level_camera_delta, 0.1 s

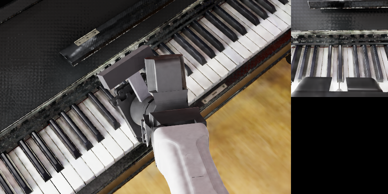R -20 711 323, -44 72 53, 78 1 62, 0. Camera 751, 0 89 47, 100 0 0

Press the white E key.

R511515502501500499500
